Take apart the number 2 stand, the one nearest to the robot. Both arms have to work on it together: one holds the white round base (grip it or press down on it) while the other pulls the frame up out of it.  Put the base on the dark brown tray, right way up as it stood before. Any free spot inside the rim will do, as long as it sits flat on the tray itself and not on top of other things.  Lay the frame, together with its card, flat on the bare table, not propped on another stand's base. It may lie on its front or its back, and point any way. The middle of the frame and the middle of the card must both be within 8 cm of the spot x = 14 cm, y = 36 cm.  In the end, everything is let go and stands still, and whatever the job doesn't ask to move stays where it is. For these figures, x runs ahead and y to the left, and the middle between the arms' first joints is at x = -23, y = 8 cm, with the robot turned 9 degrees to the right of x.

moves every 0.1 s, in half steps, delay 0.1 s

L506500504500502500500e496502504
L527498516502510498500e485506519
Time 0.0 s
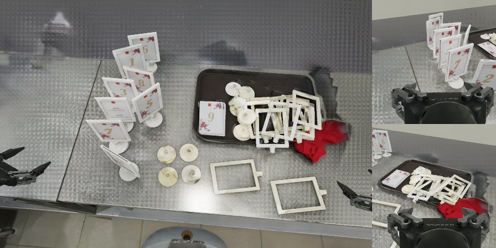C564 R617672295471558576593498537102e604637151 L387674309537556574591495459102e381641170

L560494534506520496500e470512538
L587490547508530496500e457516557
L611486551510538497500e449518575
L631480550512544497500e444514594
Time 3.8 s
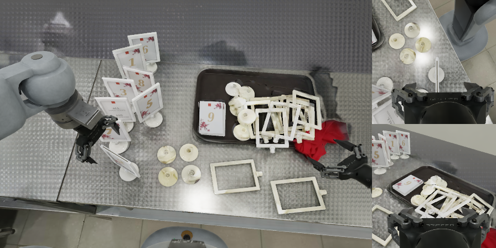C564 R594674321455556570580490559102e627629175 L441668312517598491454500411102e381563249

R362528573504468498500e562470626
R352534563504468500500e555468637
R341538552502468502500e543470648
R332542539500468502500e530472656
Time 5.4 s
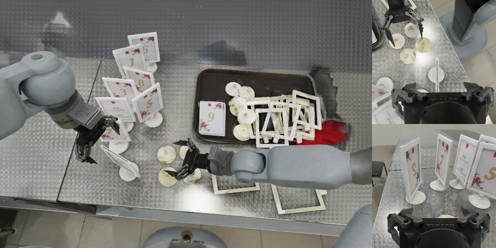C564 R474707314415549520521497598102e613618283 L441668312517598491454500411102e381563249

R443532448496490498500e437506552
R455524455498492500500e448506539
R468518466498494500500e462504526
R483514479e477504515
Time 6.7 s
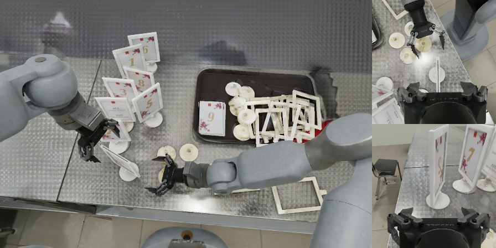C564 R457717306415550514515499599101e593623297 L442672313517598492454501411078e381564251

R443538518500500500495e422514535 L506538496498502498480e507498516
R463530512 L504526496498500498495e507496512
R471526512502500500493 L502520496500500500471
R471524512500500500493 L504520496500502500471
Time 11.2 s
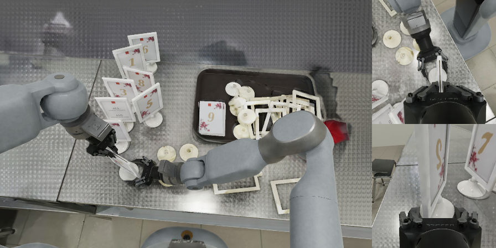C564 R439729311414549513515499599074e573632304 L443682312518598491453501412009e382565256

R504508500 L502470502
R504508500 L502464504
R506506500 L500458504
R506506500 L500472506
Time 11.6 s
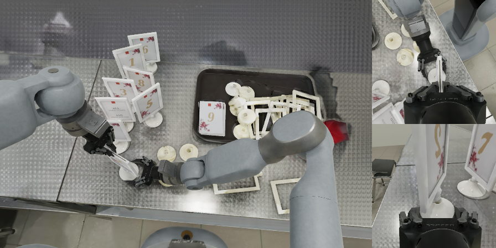C564 R439729311414549513515499599074e573632304 L443676311517598491453500412009e382563254

R504508500 L500490506
R504508500
R506506500
R506506500
R504508500
R504508500
R506506500
R506506500
R504508500
R504508500
R506506500
R506506500
R508496501 L486494503504500498491
R510484501 L470488504508500496491
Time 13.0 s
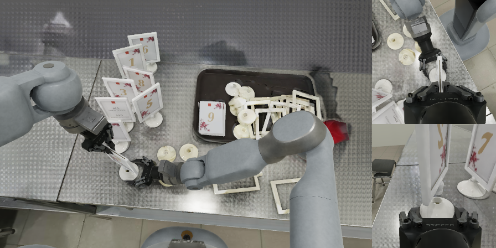C564 R439729311414549513515499599074e574631304 L442674313518598493452502412009e380565249

R526464506500504498490 L452488501513498491491
R537444510 L444490498517496489491
R547442515502508502490 L449498493517496487491
R553448521502514504490 L457504489517496489491e464548408
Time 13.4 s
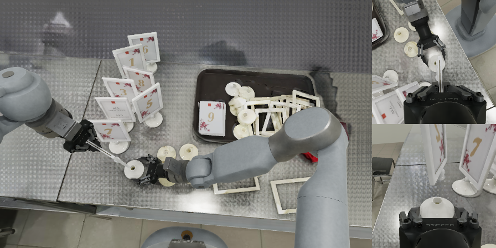C564 R447723313416551517519499598074e580625302 L431671313525597505455516412009e371573234

R555456519500514502490 L459506489515496489491e482530411
R554464529500518502490e541462483 L459510489517496489491
R551468541500522502490 L461516488517494489491
R551474543500522502490 L463520482517494491491
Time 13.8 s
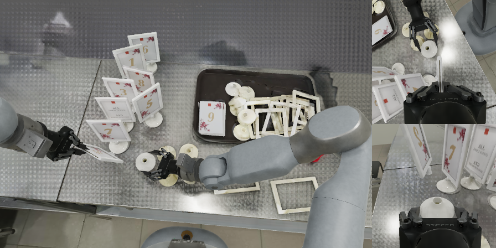C564 R459718320419551528532499595074e589620299 L422673312532593519460531414009e367579217

R530478528502514504490 L477514487510496495491
R530480530500516504490 L479518485510496493491
R539480542500522502490e513478491 L473524488519496489491
R547478553502526502490e513476491 L467530482519492489491
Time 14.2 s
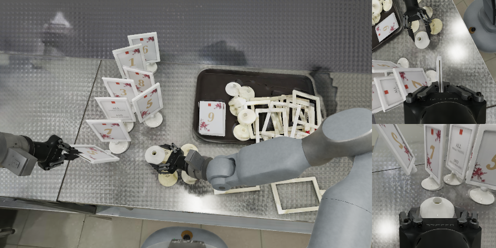C564 R469716328424551539545500589074e594617296 L415676310537588531465544417009e371578203

R545478549502524502490 L475534480517492489491
R547482551500526502490 L477538479517494491491
R543480549502526504490 L481536479517494491491
R539478550502526504490 L485536481517494491491
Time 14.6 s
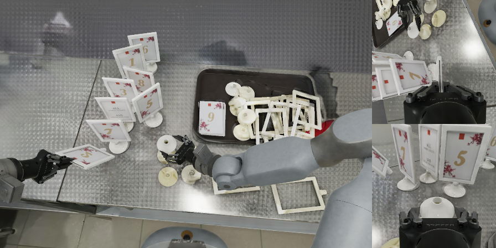C564 R480714339432551553561499579074e597615294 L409682307540580545472557423009e375579191

R541482552500526502490e506490496 L487540481519492491491
R539482550502524502490e502488498 L489538481517492489491
R541480554504524502490 L493538480515494489491
R544482555502526502490 L491538485518494493491
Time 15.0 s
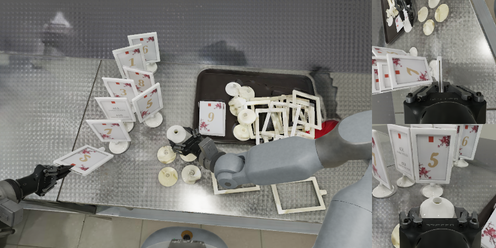C564 R489713348443552564574499567074e599614293 L406690304543570557479569431009e377583184

R542480555502526504490 L489536485516492493491
R539482554502526504490 L493536484514492493491
R542486557502528502490 L493538486516494493491
R538484556502526502490e490494505 L495536486516494493491
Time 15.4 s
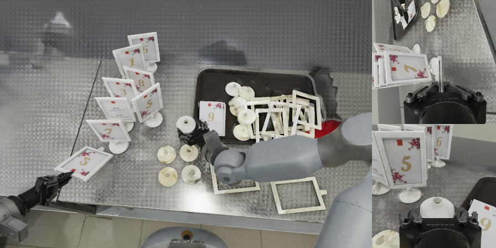C564 R500712359457552574586498551074e600615293 L404697301543560567485578439009e377588181

R538484556502524504490e488490507 L495534488512494495491
R540482558504524502490 L499530488512494495491
R542484559504526502490 L501528490512496495491
R536484560502524502490 L499526490510496497491e487516509
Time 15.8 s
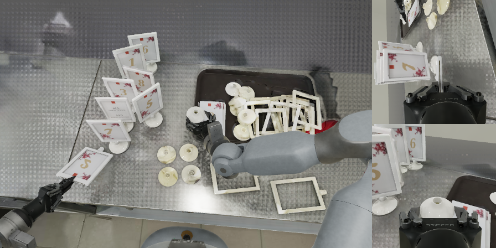C564 R510711370471551581594499534074e598615294 L404703298542552574490584447009e375593180

R538488562502524502490 L500522494508496498491
R540486566504526502490 L503520492506496498491
R521488541502516502490 L502512496
R519488541502514502490e481492509 L502508498502500500514
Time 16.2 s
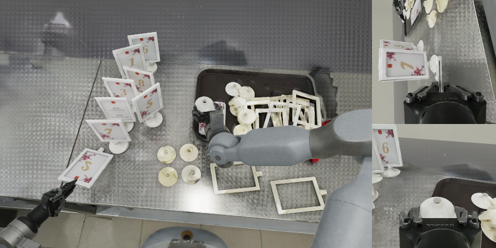C564 R518710381485551585598498519074e596616295 L404706297541548578493587451009e373596181

R529492554502518502490e475494514 L502508498500502500506
R536488568504522502490 L500508496
R523488549504516502490 L502504498
R515494547504512502490 L502510496500500500505
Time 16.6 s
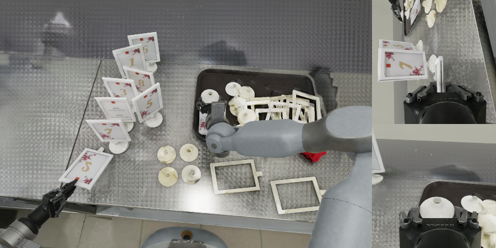C564 R526711390495551586600498507074e592617297 L403707296541548578493587450015e373597182

R520504559502512502490 L502516496500500500505
R526504570502514502490 L500520494
R517496549502510502490e475500512 L500512496
R503504548e471504512 L500518494500500500507
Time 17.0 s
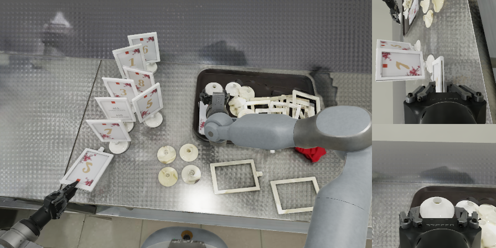C564 R531714400502551586600499498074e588620299 L403710295541548578493586450020e371599183

R498514562 L500524494502502500507
R506520566 L499528492500502500505
R506524556 L498530494500500502505
R501524544 L500530494
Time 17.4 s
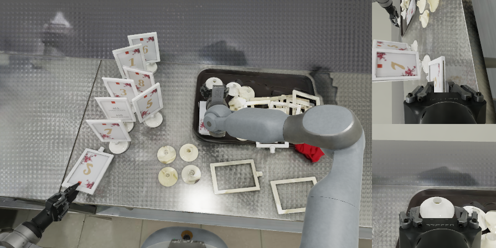C564 R531719411502551586600498499074e584624301 L403715294541548578493587451027e369601185

R500522534 L500528494
R500510524 L500518496
R497508514e480504507 L500514498
R493512508e478504507 L502514500
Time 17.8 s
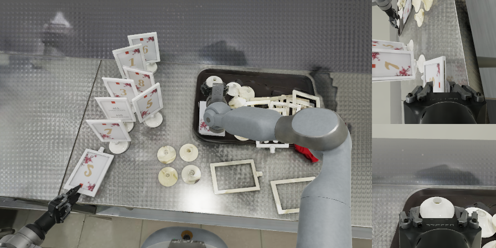C564 R532724415502551586600499498074e580629302 L402719293541548578493587451030e368604187

R492512506 L502514500
R497506508 L502512500
R496504506 L502510500
R494502506 L502508500
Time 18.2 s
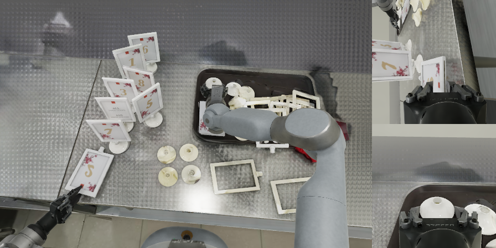C564 R532727416502551586600498498074e578630303 L402722293541548578493587451030e367606188

R494500504 L502506500
R494500504
R494500504
R494500504e486498505
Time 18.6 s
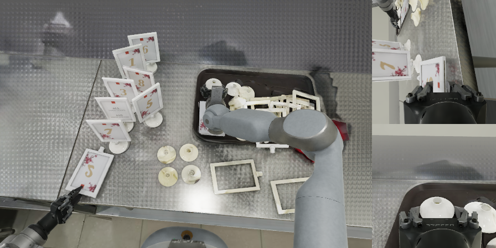C564 R532729416503551586600499498074e577631303 L402723293541548578493587451030e366606189

R494498504e486494505
R494496502
R494496500
R494496500
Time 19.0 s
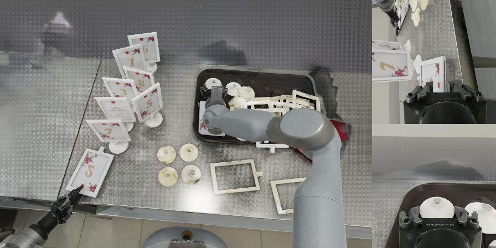C564 R532729417502550586600499498074e576631303 L403723293541548578492587451030e366606189

R496496500
R496496500
R496496500
R496496500
R496498500
R496498500
R496498500
R496498500
R496498500
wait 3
R500498502500502500515 L500500496496500500500
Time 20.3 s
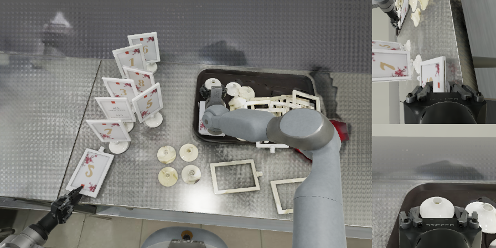C564 R531729417502550586600499498074e576631303 L403723293541548578492587451030e366606189

R500498500500502500515 L498500492492500501500
R500498502500500500513 L497498490488500503505
R504500502500500500505 L497498488486500503505
R504492500 L497496482482500503500
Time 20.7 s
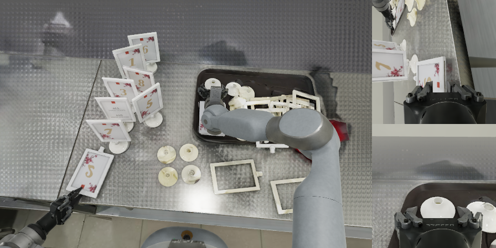C564 R531729416502551586600499498087e576630303 L402723291540554574491583444033e368602188

R504484500 L494496474478500505500
R503462488 L496480476484500505500
R502446476 L499466478490500503500
R497424460 L497438482
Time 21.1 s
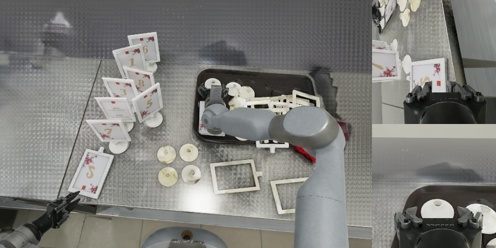C564 R531723414503551586600499498087e578625303 L401720287538564567488575435034e372594184

R497410448 L499412490
R496442466 L502442496
R497480488 L504482500
R504502496
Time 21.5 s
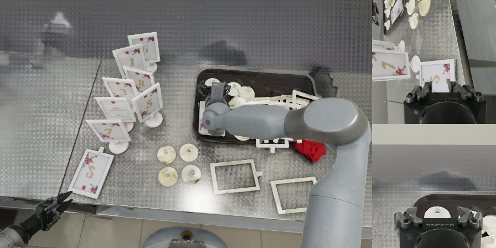C564 R529711407502550586600499498087e583615302 L400709285538564567488575435034e379586179

R508500499
R508500501
R508500501
R508500501
R508500501
R508500501
R504500502
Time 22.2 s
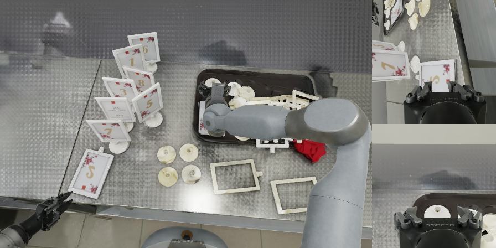C564 R530711407502551586600499498087e583615301 L400709285538564566488575434034e379586179

hold
hold
hold
hold
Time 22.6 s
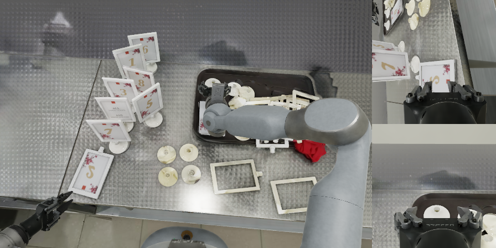C564 R530711407502551586600499498087e583615301 L400709285538564566488575434034e379586179

hold
hold
hold
hold
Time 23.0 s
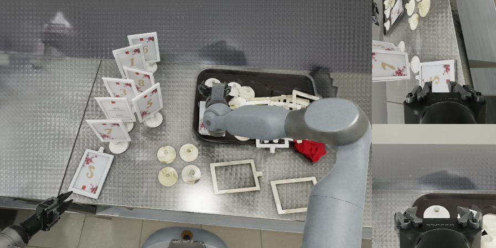C564 R530711407502551586600499498087e583615301 L400709285538564566488575434034e379586179

hold
hold
hold
hold
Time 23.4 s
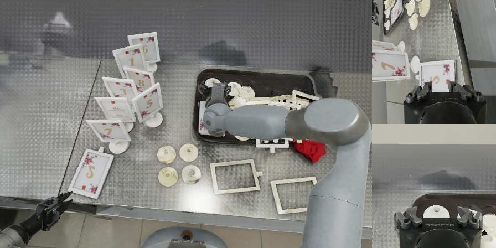C564 R530711407502551586600499498087e583615301 L400709285538564566488575434034e379586179

done
